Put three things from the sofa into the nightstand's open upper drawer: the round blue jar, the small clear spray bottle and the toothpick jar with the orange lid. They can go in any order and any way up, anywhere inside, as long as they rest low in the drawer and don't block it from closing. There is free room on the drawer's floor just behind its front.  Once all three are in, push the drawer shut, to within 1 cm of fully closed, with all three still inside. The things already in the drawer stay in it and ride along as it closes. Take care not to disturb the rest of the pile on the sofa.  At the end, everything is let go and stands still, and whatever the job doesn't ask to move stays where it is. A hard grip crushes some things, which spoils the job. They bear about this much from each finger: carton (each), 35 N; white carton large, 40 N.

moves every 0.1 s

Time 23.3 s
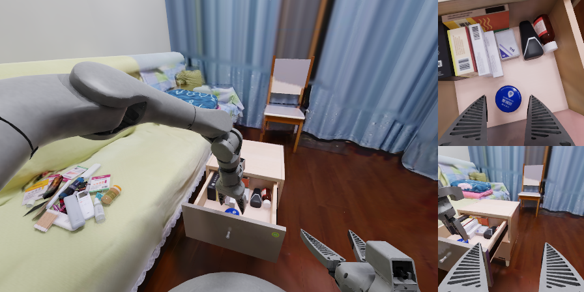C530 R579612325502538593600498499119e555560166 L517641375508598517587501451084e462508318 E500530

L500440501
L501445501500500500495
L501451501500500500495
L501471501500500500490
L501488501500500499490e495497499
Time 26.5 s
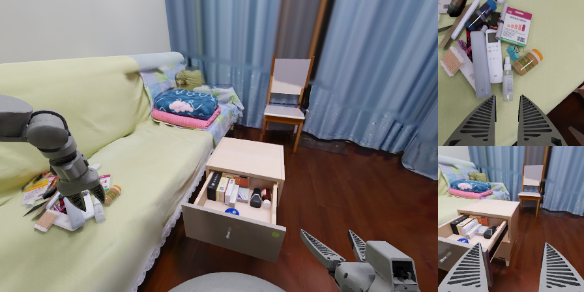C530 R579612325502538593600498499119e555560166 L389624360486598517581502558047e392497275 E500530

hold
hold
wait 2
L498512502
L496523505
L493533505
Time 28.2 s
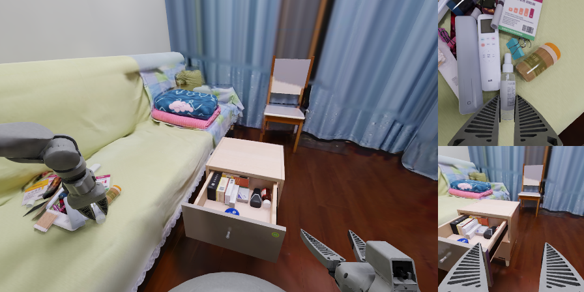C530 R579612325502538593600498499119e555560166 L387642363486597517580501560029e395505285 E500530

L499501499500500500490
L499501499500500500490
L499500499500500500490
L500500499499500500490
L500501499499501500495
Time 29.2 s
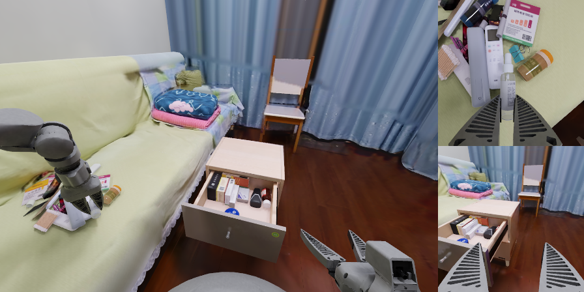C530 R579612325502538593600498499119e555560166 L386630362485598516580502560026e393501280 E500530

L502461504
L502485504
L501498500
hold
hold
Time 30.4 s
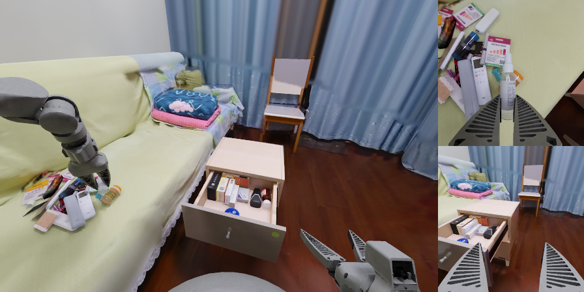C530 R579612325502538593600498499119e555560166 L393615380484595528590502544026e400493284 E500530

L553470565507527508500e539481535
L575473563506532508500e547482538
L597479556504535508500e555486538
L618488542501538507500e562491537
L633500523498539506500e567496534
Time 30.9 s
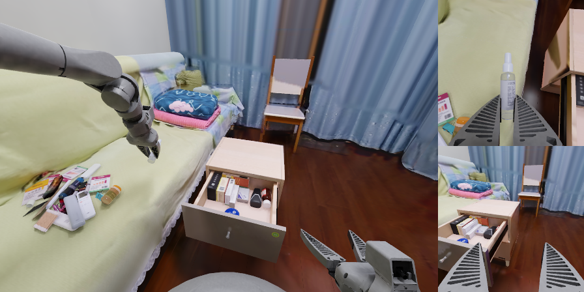C530 R579612325502538593600498499119e555560166 L440602409495590543598511487026e425486301 E500530

L641512501495539505500e570502529
L643522480493538504500e570507523
L637528461491536503500e569511516
L625531446490533503500e565514510
L610531437490530502500e558515505
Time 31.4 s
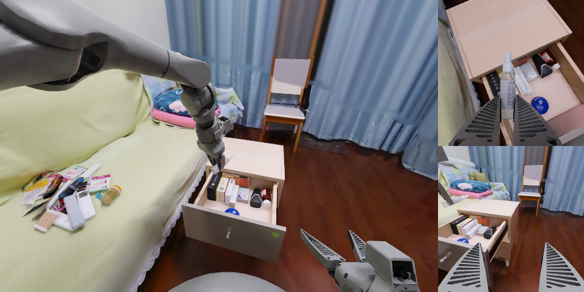C530 R579612325502538593600498499119e555560166 L503609398514594530574510434026e456488311 E500530

L591529435490526502500e550515500
L570524440492520502500e541513498
L550519452494515502500e530510497
L529511470496509501500e518507498
L511506487498504500500e507504499
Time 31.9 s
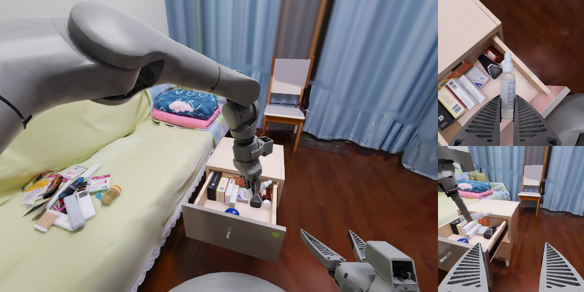C530 R579612325502538593600498499119e555560166 L536619372519597512549502413026e474494310 E500530

L502502497
hold
hold
hold
hold
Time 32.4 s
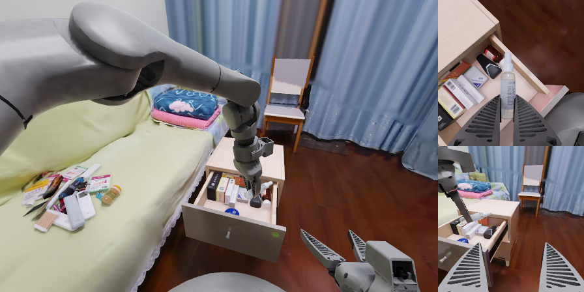C530 R579612325502538593600498499119e555560166 L536620372519597512548501412026e474494310 E500530

hold
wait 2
L500512500
L500523500
L500532499
L500536499
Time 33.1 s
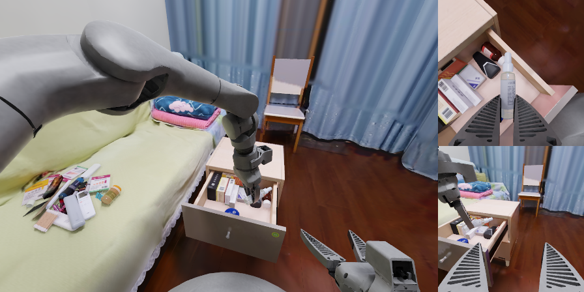C530 R579612325502538593600498499119e555560166 L536629372519597512548501412026e475499312 E500530

L500534500
L501534500
L501536500
L500535499
L500532499
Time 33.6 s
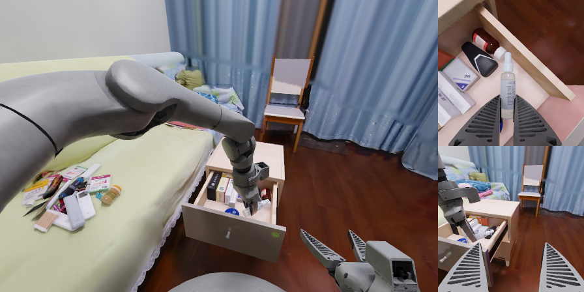C530 R579612325502538593600498499119e555560166 L536646372519597512548501412026e477510315 E500530

L501531500
L501527500
L501523499
L501513499500500500517
L501504499500500500517
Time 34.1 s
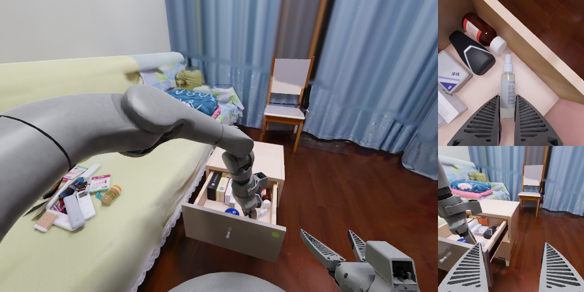C530 R579612325502538593600498499119e555560166 L536656371519597512548501412036e479517315 E500530

L500500500500499500511
hold
hold
hold
hold
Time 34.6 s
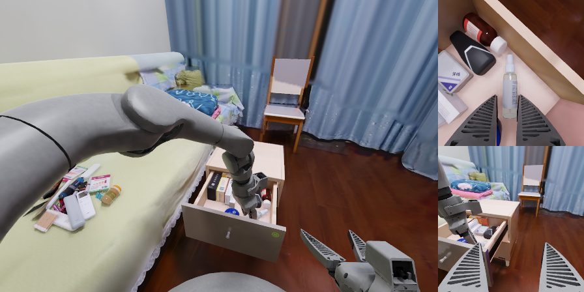C530 R579612325502538593600498499119e555560166 L536656372519597512548502412041e479517315 E500530

L501490500
L500480500
L499462501
L498450502
L498442504
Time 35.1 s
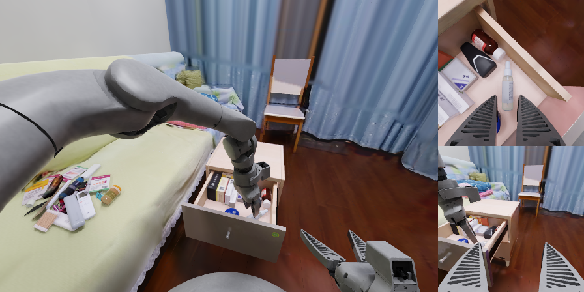C530 R579612325502538593600498499119e555560166 L537641371519597511548501412041e476507314 E500530

L497441504
L498446503500500500519e491470492
L498452503500500500520
L496473503501500501510
L497490504
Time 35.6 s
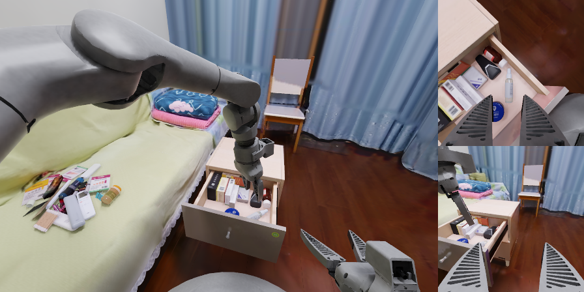C530 R579612325502538593600498499119e555560166 L537620372519597512548501412060e474495311 E500530

L498498501
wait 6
L495499504e498499500
L480495517502497500500e490497502
L458490535504493501500e478494503
L437485550505490500500e467493504
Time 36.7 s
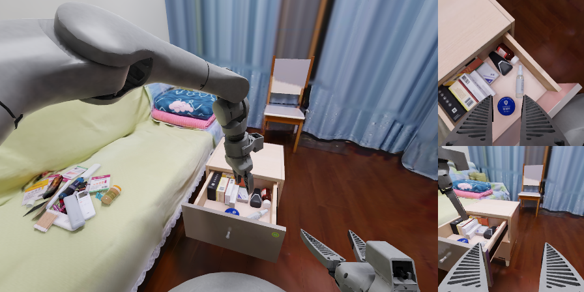C530 R579612325502538593600498499119e555560166 L528618378518597515552503415060e469493311 E500530

L416482556506487500500e457491503
L399478557507485500500e449489500
L386476552507483500500e442490495
L375478542506482499500e437492490
L368484528505481498500e434495485
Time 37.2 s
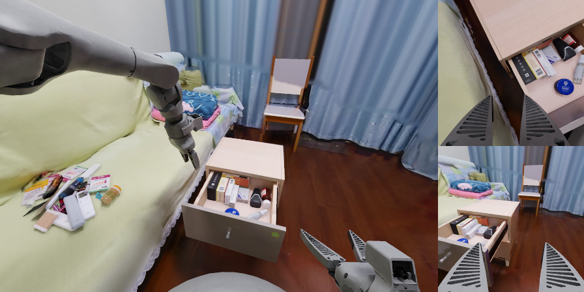C530 R579612325502538593600498499119e555560166 L467608404509595530575513435060e440489309 E500530

L368489513504481497500e433498479
L375496498503482496500e434503473
L384505484502483496500e438507469
L397513472501484495500e443511466
L413518466501485494500e449514465
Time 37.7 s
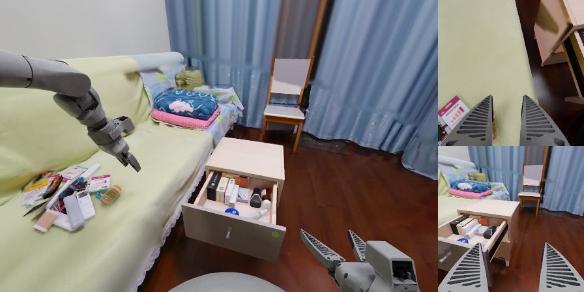C530 R579612325502538593600498499119e555560166 L408611397504594534591510460060e410492296 E500530

L430521464501487493500e457516466
L447522465500490493500e465517469
L463520470500492494500e474516474
L475518476500494496500e482513480
L487511487500497498500e489508488
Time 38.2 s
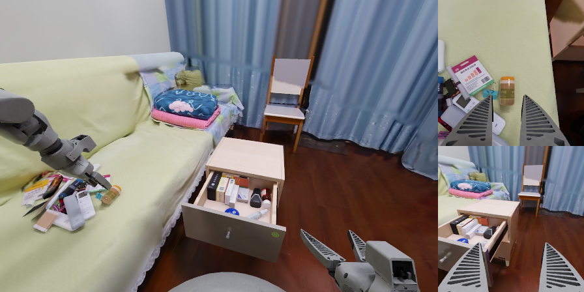C530 R579612325502538593600498499119e555560166 L386621381507594534597502475060e396498283 E500530

L496503496e496503495
hold
L499502499
L499501499
hold
L499507497501500503500
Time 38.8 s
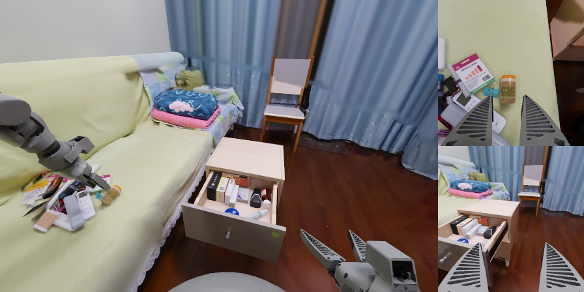C530 R579612325502538593600498499119e555560166 L385622380506594535597503475060e395499282 E500530

L500513495502500505500
L503521498502500505500
L504527502502500504500
L504530505
L504528508e511508522
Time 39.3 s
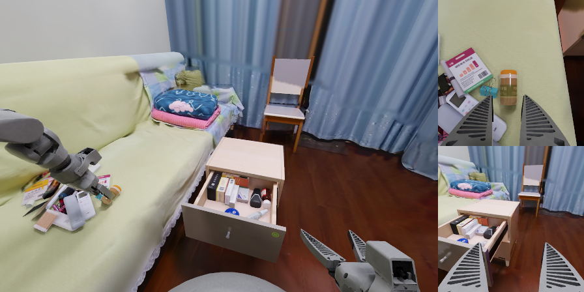C530 R579612325502538593600498499119e555560166 L386634380500593537596510475060e394503282 E500530

L501523509e512507522
L500518509
L502510505500501500495
L502504501499501500495
L502503499499500499490
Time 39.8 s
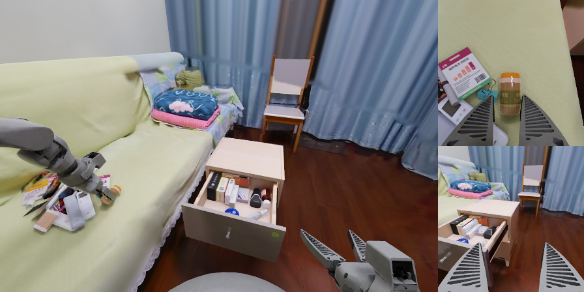C530 R579612325502538593600498499119e555560166 L385639384499593537596511475053e397505288 E500530

L502503498499500499490
L503503497499500499490
L504503497500500499490
L504503497500500499490
L503503497499500499490
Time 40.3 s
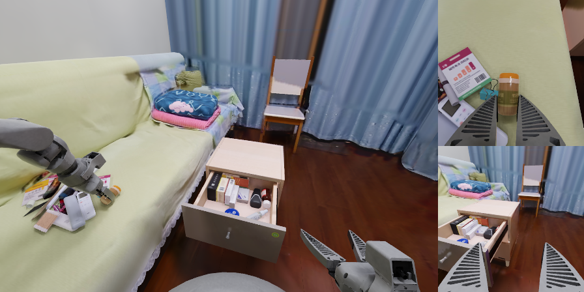C530 R579611325502538593600498499119e555560166 L385639384499593538596511475040e397505288 E500530

L502503498499500500490
L502503498499500500495
L502502498499500500495
L501489497499500499495
L501476497500500499505
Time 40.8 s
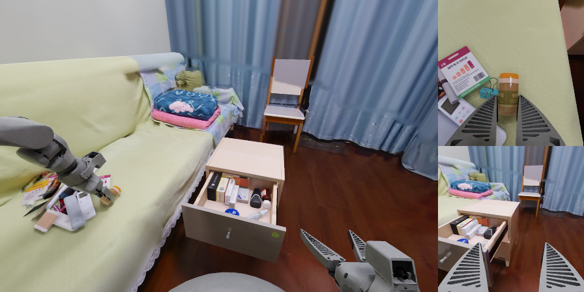C530 R579611325502538593600498499119e555560166 L386637383500593536596510475040e397504288 E500530

L500456502
L500444503
L499462504
L499485504
L499498500
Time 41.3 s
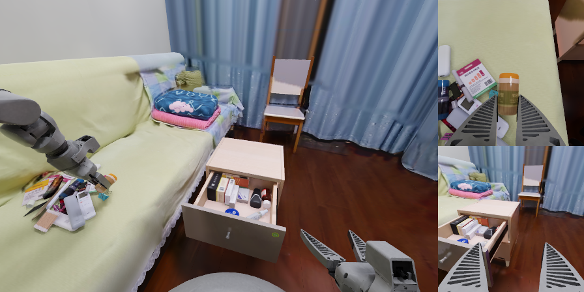C530 R579611325502538593600498499119e555560166 L386621383500593537596510475040e396497283 E500530

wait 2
L502498503e502498503
L512494511501500500500e506496507
L528489521503501500500e510494511
L543486530504502500500e514492515
L559484535505503499500e520490520
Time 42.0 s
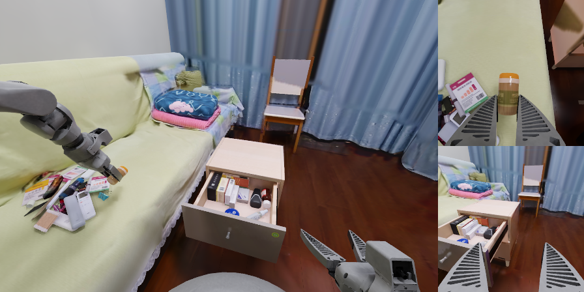C530 R579611325502538593600498499119e555560166 L399616392501591541596510474040e401494287 E500530

L570485534505503499500e524489523
L582486531504504499500e528490524
L592490524502504498500e532492526
L596498512500503497500e535493526
L598504501499503498500e537495525
